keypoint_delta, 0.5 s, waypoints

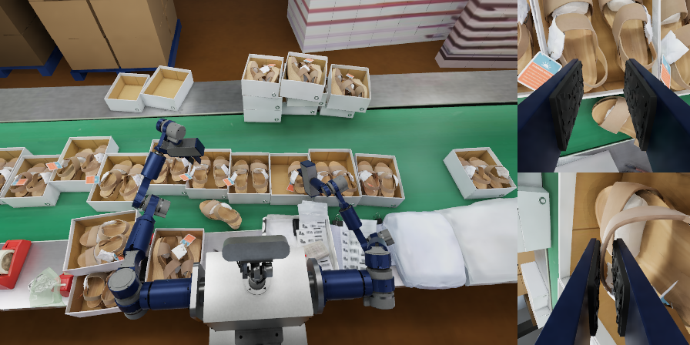R 217 1175 799, -20 63 75, 21 77 -60, 7. L -287 1044 767, 20 96 18, 98 -18 -10, 28. Camera 1300, 0 83 56, 100 -1 0

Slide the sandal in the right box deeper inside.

R510502501500507494497495503 L500500500496500501505499500
